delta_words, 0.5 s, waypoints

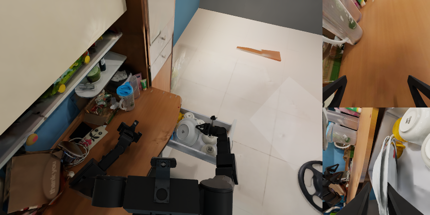R 258 1196 656, -86 31 40, 39 91 13, 26. L -190 1102 596, 7 63 78, 84 39 -38, 99. Camera 1199, 0 82 57, 100 0 0

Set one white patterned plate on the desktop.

R left 12 down 4 away 3 tipaway 0 close 1
